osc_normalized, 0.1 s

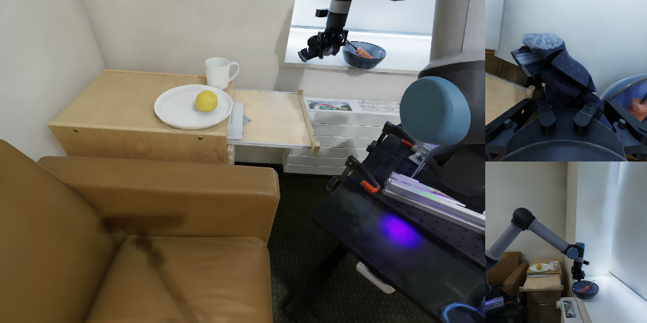R 578 -355 125, -9 4 -100, -35 -94 0, 60. Camera 108 636 503, 47 -51 -72, -69 -72 6

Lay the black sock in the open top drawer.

[-0.011, 0.014, 0.006, 0.000, 0.000, 0.000, -0.41]
